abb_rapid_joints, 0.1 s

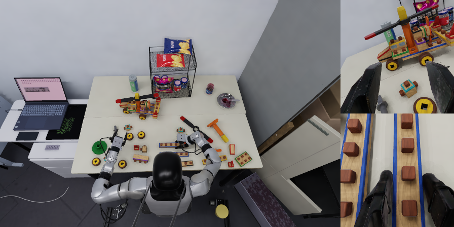R joints -55 -41 55 31 26 3 62, 313 -62 23, -2 71 -71, 100 2 0, 31. L joints 11 72 -1 -9 -49 -18 0, 332 277 174, 98 -20 -3, -20 -93 -31, 49. Camera -157 8 1169, 53 -2 -85, -1 -100 2
T_ROB_R: MoveAbsJ [-55.4,-41.5,54.6,31.0,25.7,3.4,62.5], vmax, fine, tool0;
T_ROB_R: g_MoveTo 31.0;
T_ROB_L: MoveAbsJ [11.3,71.7,-1.4,-8.5,-49.0,-17.6,-0.2], vmax, fine, tool0;
T_ROB_L: g_MoveTo 49.4;

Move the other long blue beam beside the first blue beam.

T_ROB_R: MoveAbsJ [-55.0,-41.5,54.9,31.0,25.2,3.2,62.0], vmax, fine, tool0;
T_ROB_R: g_MoveTo 0.0;
T_ROB_L: g_MoveTo 50.4;
